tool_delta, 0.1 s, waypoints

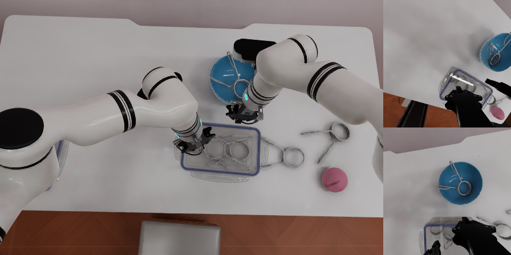R 145 768 222, -7 100 -4, 99 7 -7, 0. L 45 768 151, 22 97 -6, 88 -16 45, 0. Camera 846, 3 97 25, 100 -3 0

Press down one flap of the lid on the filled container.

R441504484499499499500 L500500500499501500501
